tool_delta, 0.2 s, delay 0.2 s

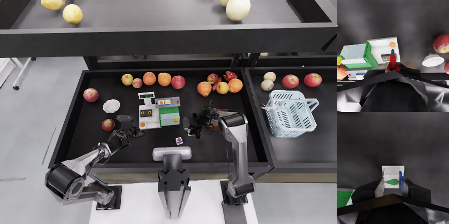R 115 1046 534, -33 94 1, 8 4 -100, 30. L -198 879 458, 5 78 62, -100 2 7, 12. Camera 1084, -2 84 54, 100 2 0

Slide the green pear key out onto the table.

R501516510492499500496 L500500500500500500488
